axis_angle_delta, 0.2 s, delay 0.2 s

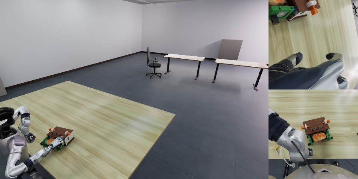R 243 -251 215, 73 29 -62, 68 -20 70, 41, tips -2 69 136, 0 124 134, -12 81 87, -26 81 86, -39 85 77. L 166 89 144, 80 19 -56, -55 -11 -83, 0, tips 6 88 128, 3 104 129, 12 82 88, 27 82 88, 40 85 79. Camera -206 -1270 1109, 76 50 -41, 55 -84 0

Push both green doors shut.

right position: 0.0 0.0 0.0; gripper: 4.4; thumb: 0.0 0.0 0.0; index: 0.0 -0.1 0.0; middle: 0.0 0.0 0.0; ring: 0.0 0.0 0.0
left position: 0.9 0.4 -5.4; rotation: -0.03 -0.90 -0.43 6.5; thumb: 0.0 0.0 0.0; index: 0.0 0.0 0.0; middle: 0.0 0.0 0.0; ring: 0.0 0.0 0.0; little: 0.0 0.0 0.0
